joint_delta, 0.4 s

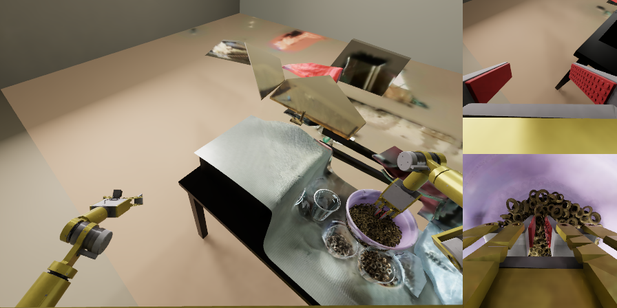R joints -56 67 -115 40 35 -70 -125, 508 -638 61, 1 0 -100, -85 -53 0, 15. L joints -79 -90 106 -100 20 45 -23, 564 422 127, 73 1 -68, 0 -100 -2, 83. Torso joints 322. Base. Camera 60 0 927, 68 0 -73, -1 -100 0

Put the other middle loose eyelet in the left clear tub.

R497499500513500491502494 B500500500
